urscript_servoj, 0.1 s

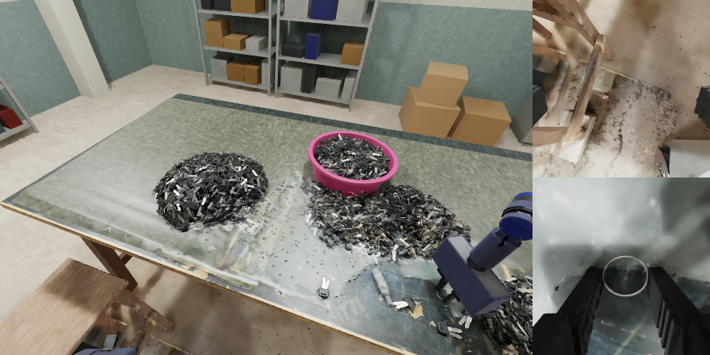R joints 19 43 -24 -86 89 62 123, 507 -464 13, 1 1 -100, -99 -12 -1, 25. L joints 73 89 -78 -81 9 46 -17, 444 434 -233, 51 1 -86, 2 -100 0, 82. Base. Camera 216 0 670, 75 -1 -66, 0 -100 1
servoj([0.3397, 0.7443, -0.4270, -1.5085, 1.5564, 1.0861, 2.1461]) # right
rq_move(177) # right
servoj([1.2719, 1.5518, -1.3666, -1.4193, 0.1634, 0.7974, -0.3045]) # left
rq_move(0) # left
set_base([0.000, 0.000, 0.0000])

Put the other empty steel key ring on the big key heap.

servoj([0.3535, 0.7336, -0.4340, -1.5234, 1.5597, 1.1009, 2.1467]) # right
rq_move(199) # right
set_base([0.000, 0.000, -0.0001])
